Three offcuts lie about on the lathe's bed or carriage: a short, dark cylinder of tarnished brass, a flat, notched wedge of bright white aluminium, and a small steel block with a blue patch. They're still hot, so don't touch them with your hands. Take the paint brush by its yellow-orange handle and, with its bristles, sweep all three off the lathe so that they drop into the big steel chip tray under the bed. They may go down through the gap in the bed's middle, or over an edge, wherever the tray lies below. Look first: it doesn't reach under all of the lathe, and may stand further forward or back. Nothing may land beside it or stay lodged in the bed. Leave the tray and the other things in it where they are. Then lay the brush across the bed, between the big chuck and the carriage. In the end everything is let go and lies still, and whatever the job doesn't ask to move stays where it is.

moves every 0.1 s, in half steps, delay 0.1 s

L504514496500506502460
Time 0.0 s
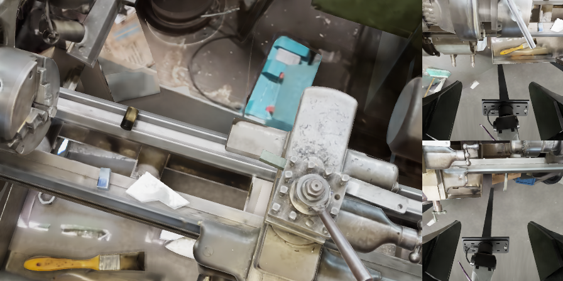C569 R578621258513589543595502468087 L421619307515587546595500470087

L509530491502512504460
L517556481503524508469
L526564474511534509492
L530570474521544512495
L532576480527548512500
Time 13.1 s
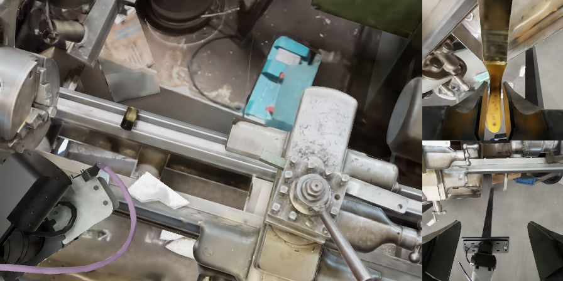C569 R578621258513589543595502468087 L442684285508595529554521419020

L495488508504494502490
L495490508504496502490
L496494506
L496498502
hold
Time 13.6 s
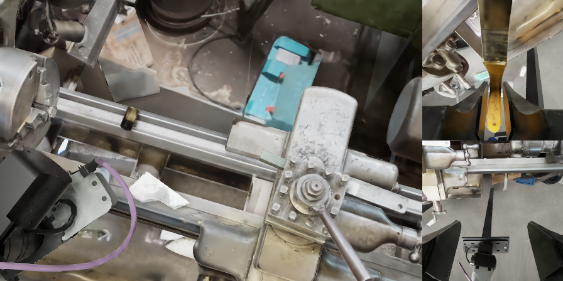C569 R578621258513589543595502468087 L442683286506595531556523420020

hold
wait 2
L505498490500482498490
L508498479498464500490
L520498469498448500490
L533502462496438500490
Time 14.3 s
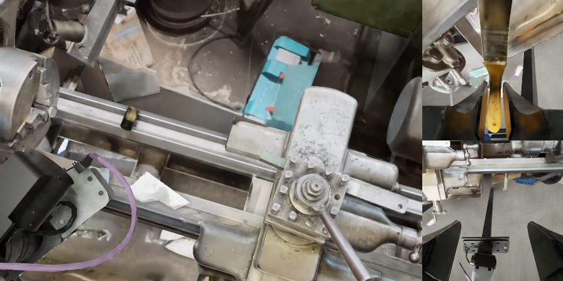C569 R578621258513589543595502468087 L442682284502595532566522428020

L537506461494434500490
L537508461494430498490
L539508465494430498490
L543508467494430498490
L544510471494430500490
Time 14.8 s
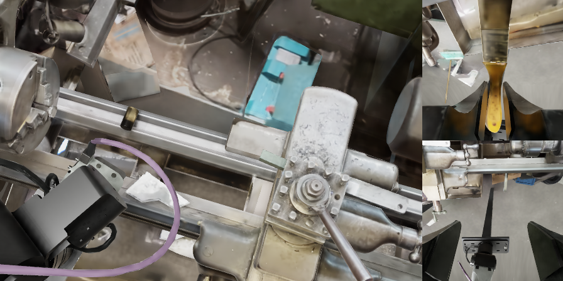C569 R578621258513589543595502468087 L452683279493596528589519458020

L546510475494432500490
L539516483496444500490
L535522491498454500490
L520530498498474502490
L512534505496488504490
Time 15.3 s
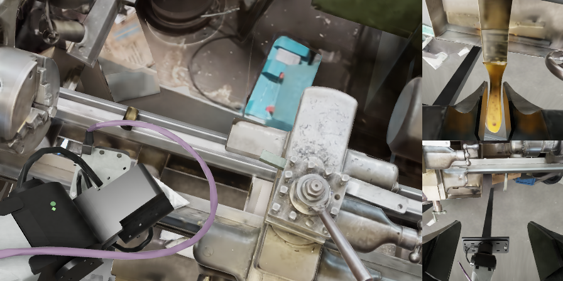C569 R578621258513589543595502468087 L461685278488596524598516487020

L507530517
L508524529
L509518537500502500490
L507514539
L505512535498506502490
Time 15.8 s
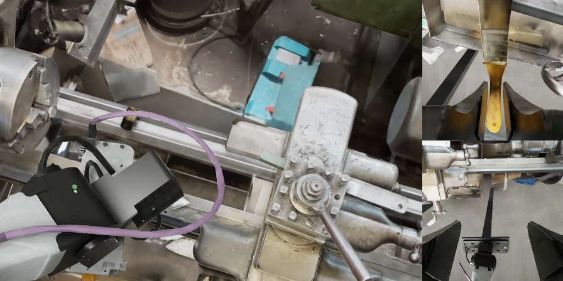C569 R578621258513589543595502468087 L462689282485596522598517493020

L502512532498506504490
L500512520498506504490
L499512510498508504490
L498510502498508504490
L498510500498508502490
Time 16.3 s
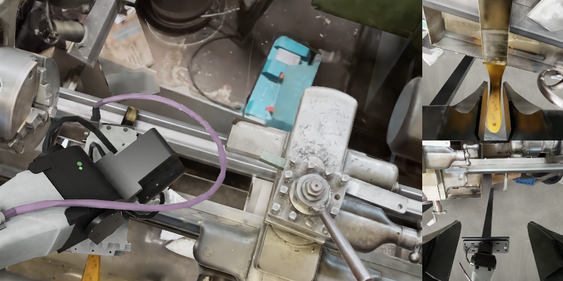C569 R578621258513589543595502468087 L463689287485596522598517494020

L498510500498506502490
L498510500498506502490
L498510500498506502490
L498508498
L498506498
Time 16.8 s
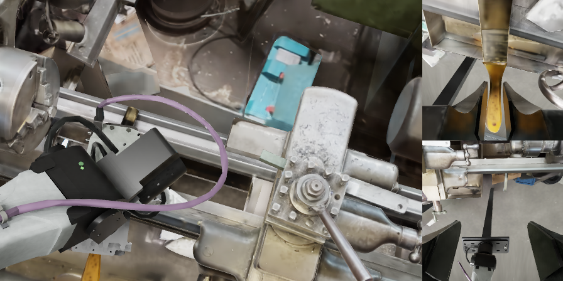C569 R578621258513589543595502468087 L463690287485596522598517491020

L496504498
L496504496
L496502496
L496504496
L496502496
L496502496
L496502496
L496502496
L496502496
L498502496
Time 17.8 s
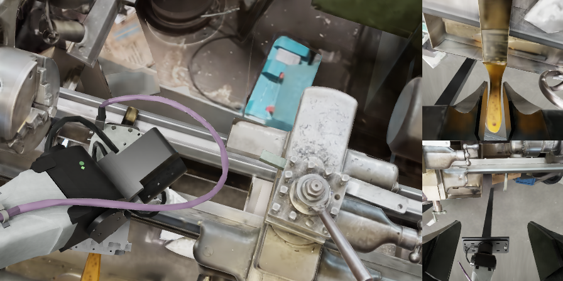C569 R578621258513589543595502468087 L463690287485596522598517490020

hold
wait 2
L501504490498498498490
L502510480496498496490
L512508475496498494490
L526502474497498492490
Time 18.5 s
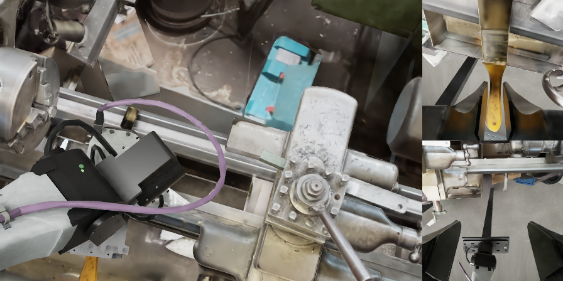C569 R578621258513589543595502468087 L462691286484597521598518490020

L538500471497496492490
L552498470496498494490
L560498470496498494490
L568496475498496496490
L572492479498496496490
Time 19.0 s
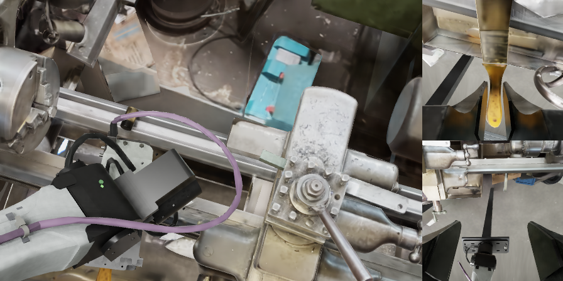C569 R578621258513589543595502468087 L468693283486597521598517490020

L572490481498496496490
L569488491498496496490
L566486499
L564484505
L564484509
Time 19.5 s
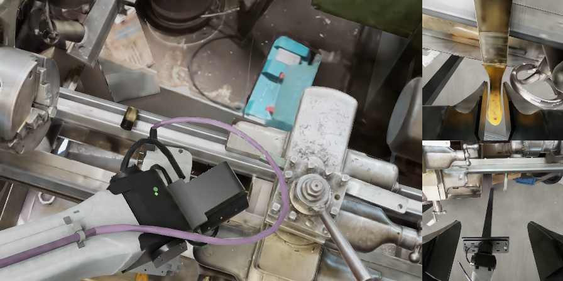C569 R578621258513589543595502468087 L481693283487597521598516490020

L551468512499494492490
L539452517499490486490
L528440530499472484490
L526434548499456482490
L527436568502442480490
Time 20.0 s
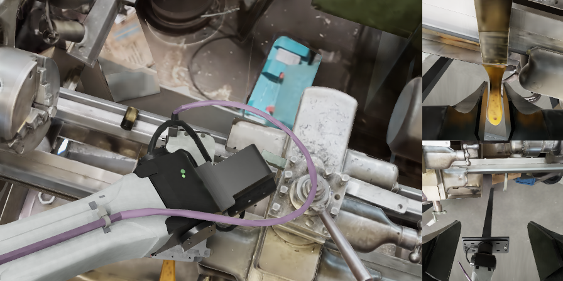C569 R578621258513589543595502468087 L488687288491598520600509498020

L524450574502436480490
L523466572501434482490
L525472572501432482490
L526470578505432480490
L524468584507430481490
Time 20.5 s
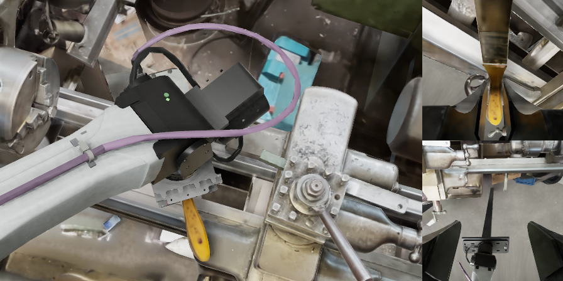C569 R578621258513589543595502468087 L492681305494597522593497537020

L518472586507430483490
L514478585507428484490
L508486581505428486490
L500492574503428490490
L495500566501430492490
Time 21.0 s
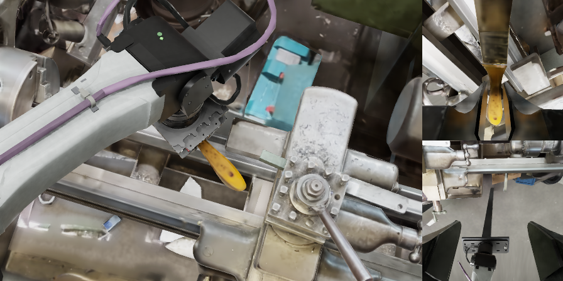C569 R578621258513589543595502468087 L495680322494597523569487571020

L492504558498434496490
L489514539498450498490
L490520527500464500490
L491524511500476502490
L495524508502484502490
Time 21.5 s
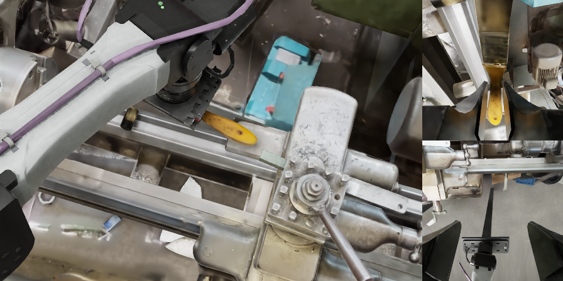C569 R578621258513589543595502468087 L494684330490597520546486587020

L496520506502490502490
L495516508502492502490
L499508510504494500490
L501504512504494500490
L501504512504494500490
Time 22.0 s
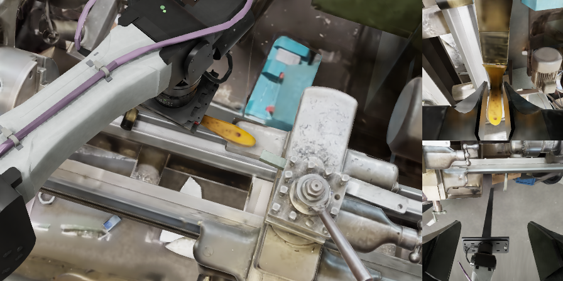C569 R578621258513589543595502468087 L494686329489598519545488589020

L501504512504494500490
L501502510504496500490
L501496510
L501494508
L502494506
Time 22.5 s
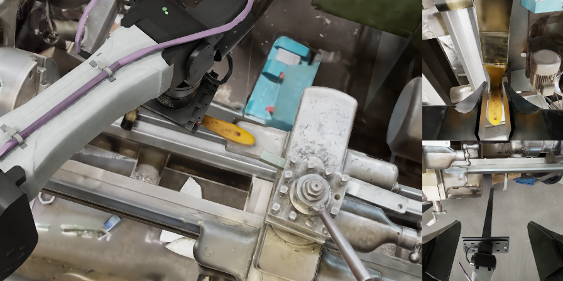C569 R578621258513589543595502468087 L493687330488597519543488590020

L504494506
L504494502
L504494502
hold
hold
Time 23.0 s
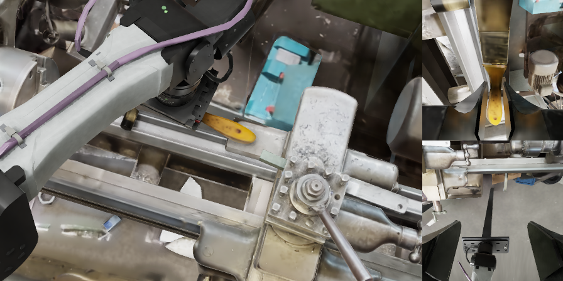C569 R578621258513589543595502468087 L494686331488597520542487590020

hold
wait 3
L500506498494500496490
L502510498491502489490
L504514496487502485490
L506518494483502481490
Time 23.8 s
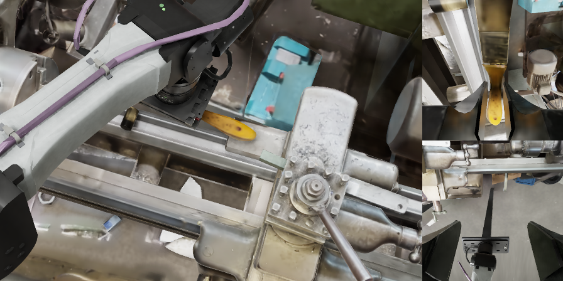C569 R578621258513589543595502468087 L493686332491598519541486590020

L507520486483504485490
L508522477485508489490
L505524466486508493490
L501522460488508497490
L499512456490506499490
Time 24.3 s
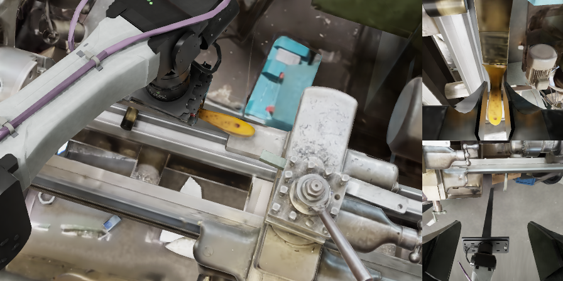C569 R578621258513589543595502468087 L493689331494599514539489591020

L501494454496504498490
L496488448496504500490
L491484437494502504490
L489488431491500507490
L487488429491500507490
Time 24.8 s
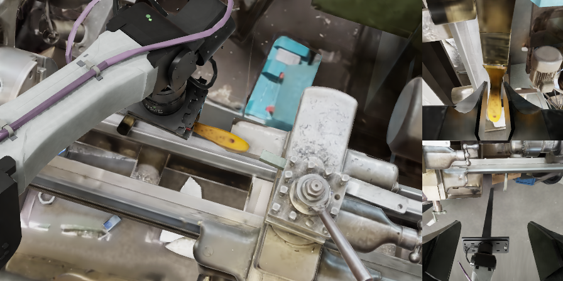C569 R578621258513589543595502468087 L491693326493599513540491591020

L491474437493506512490
L492462447495512514490
L488460443491530515490
L487458439489546515490
L482458446489560509490
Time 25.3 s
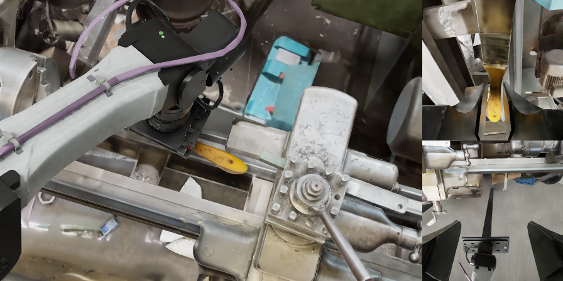C569 R578621258513589543595502468087 L491692320487599510547497588020

L479456456490568505490
L477454460492574503490
L473454458490576501490
L471460458492578501490
L473464462494578500490
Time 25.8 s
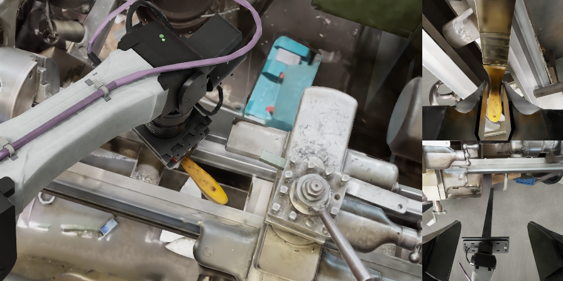C569 R578621258513589543595502468087 L487690315487599510577504564020

L476470468498578498490
L480472476502578498490
L481474485504578498490
L481474489508578499490
L481478493510578499490
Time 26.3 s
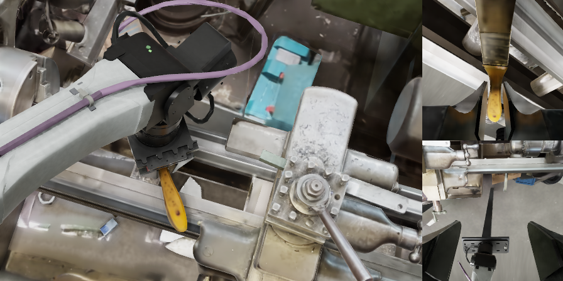C569 R578621258513589543595502468087 L482690312488599512595508530019

L480478497512578501490
L482478505514574501490
L483482507516572501490
L488488505514558499490
L492494505514546497490
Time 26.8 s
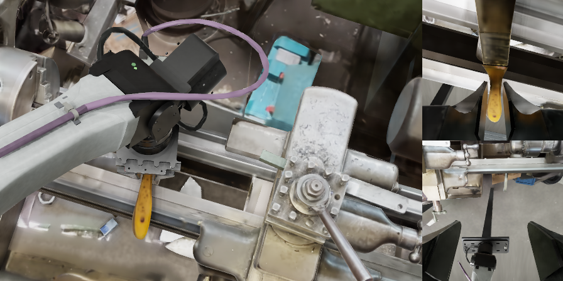C569 R578621258513589543595502468087 L477692311492598518599510488019

L500488506512530495490
L502482504510520495490
L506474504510514495490
L504474500508510495490
L502474498506508494490
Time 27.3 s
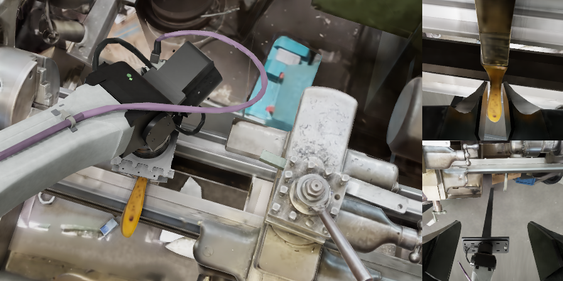C569 R578621258513589543595502468087 L477693312494598521597510479019

L500474496506508494490
L502476498506506496490
L504484498504504496490
L502496498
L502504496
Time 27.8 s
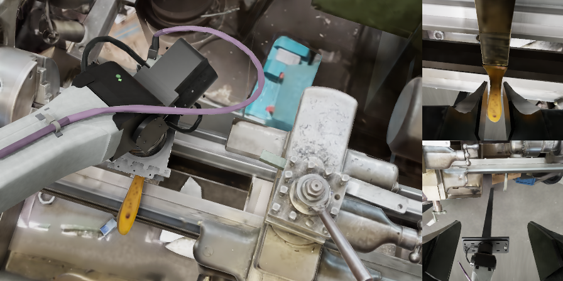C569 R578621258513589543595502468087 L477690312497597524597509476019

L500504496
L502502496
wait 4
L502508504498500502490
L501514510498502506490
L503520512496502506490
L505526516495502508490
L505528516495502508490
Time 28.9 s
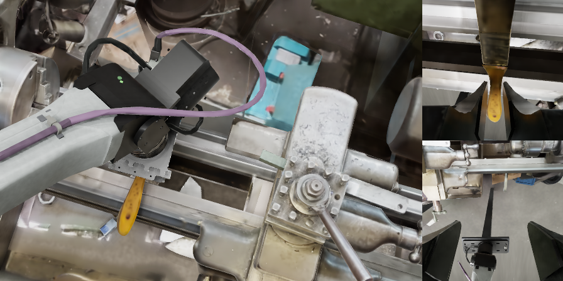C569 R578621258513589543595502468087 L477690312497597524596509475019

L499530512495502508490
L497526508495500508490
L497524508496500506490
L497522508498500506528
L497522508498500506528
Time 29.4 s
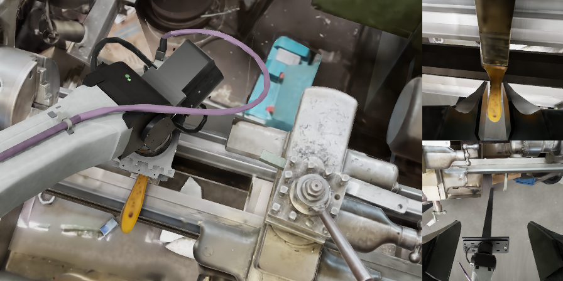C569 R578621258513589543595502468087 L478692313496597523596510474022

L497520508498500506524
L499520508498500506500
L500506506
L502490502496500506500
L499458492
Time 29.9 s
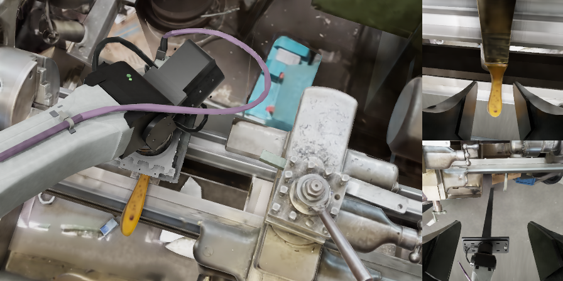C569 R578621258513589543595502468087 L478692313496597524596511474046

L494432477496500506500
L483418457496500506500
L476400442
L470398442
L466410441
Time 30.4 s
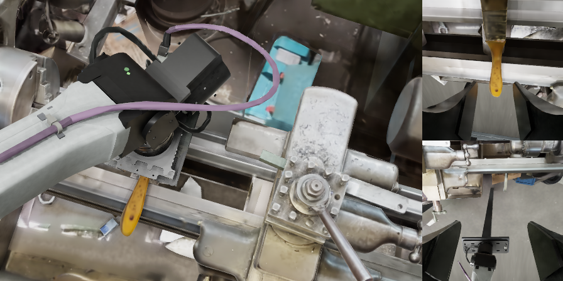C569 R578621258513589543595502468087 L478679308496597524595511471046

L464442447496492504500
L464470449493492508500
L469492462491492507500
L476496472494494506500
L481494481496494504500
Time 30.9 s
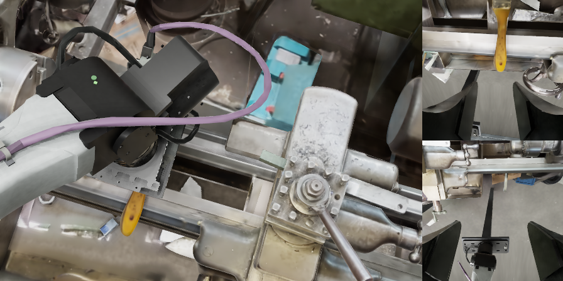C569 R578621258513589543595502468087 L475672303496597524595511471046

L485490485498494502500
L485490485498494502500
L487490485498494502500
L489492487498494502500
L493496491
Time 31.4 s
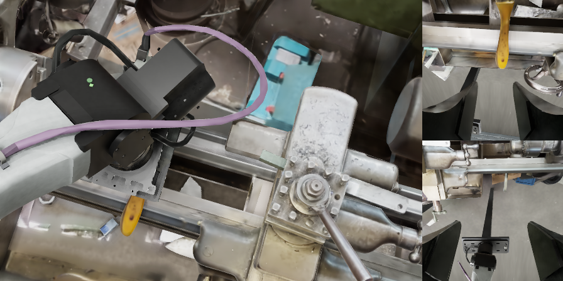C569 R578621258513589543595502468087 L474671302495597523596512473046

L494500496
L496502498
hold
hold
hold
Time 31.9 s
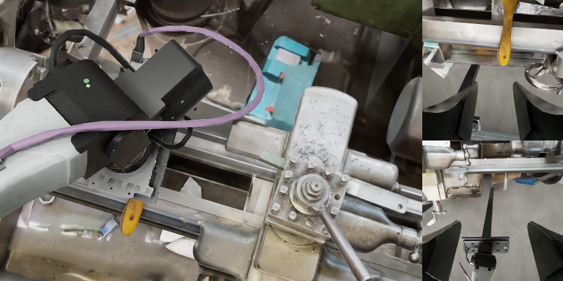C569 R578621258513589543595502468087 L473671301494597522596512474046

hold
hold
hold
hold
hold
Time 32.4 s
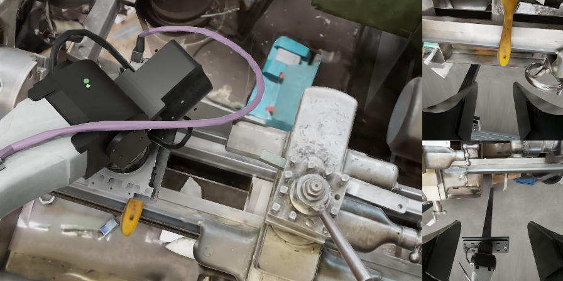C569 R578621258513589543595502468087 L473671301494597522596512474046

hold
hold
hold
hold
hold
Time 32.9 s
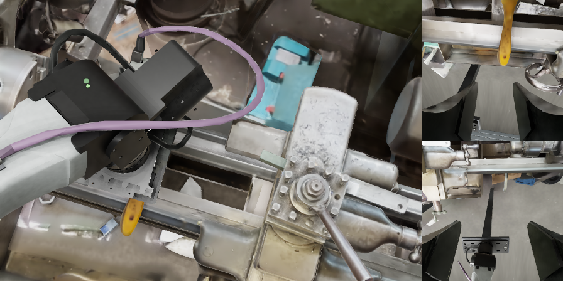C569 R578621258513589543595502468087 L473671301494597522596512474046

done
